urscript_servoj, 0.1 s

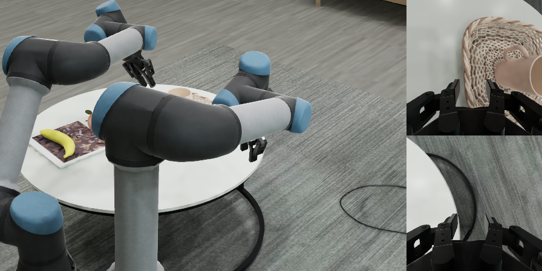R joints -170 -85 103 -119 -83 34, 515 7 183, 16 14 -98, -38 -91 -19, 40. L joints -156 -44 54 -105 -114 24, 730 609 117, 24 -34 -91, -6 -94 34, 40. Camera -728 -910 1120, 65 57 -50, 66 -76 0
servoj([-2.9686, -1.4830, 1.8053, -2.0755, -1.4537, 0.5882]) # right
rq_move(135) # right
servoj([-2.7231, -0.7596, 0.9415, -1.8408, -1.9977, 0.4138]) # left
rq_move(134) # left

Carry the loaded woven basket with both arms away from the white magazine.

servoj([-2.8487, -1.2440, 1.6097, -2.1834, -1.4213, 0.5839]) # right
rq_move(134) # right
servoj([-2.7078, -0.7390, 0.9530, -1.8692, -2.0233, 0.3786]) # left
